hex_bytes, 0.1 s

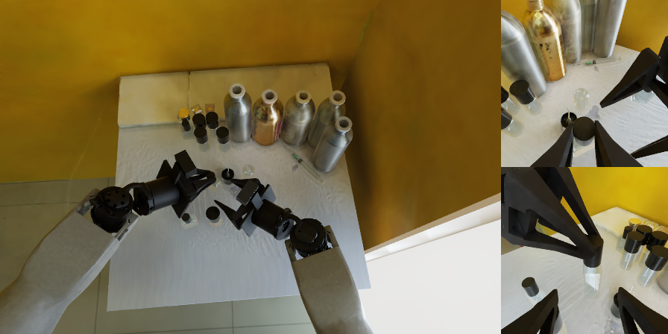R -49 753 219, -79 31 53, 56 0 83, 55. L -88 726 245, 74 50 45, 53 -2 -85, 19. Base. Camera 889, 0 94 35, 100 0 0

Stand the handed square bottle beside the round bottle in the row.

7E87EF85A80D80380761A8058277E77D080181ADB9800800800
